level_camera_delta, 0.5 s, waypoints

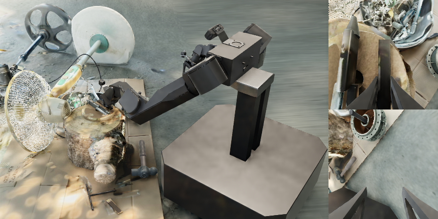R 131 1082 1944, -50 84 -22, 52 49 69, 54. L -312 1116 1679, -43 82 38, 69 3 72, 19. Base. Camera 1386, 0 56 83, 100 0 0

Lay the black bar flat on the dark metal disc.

R500500500500500500501 L506495498498500497511 B500500500
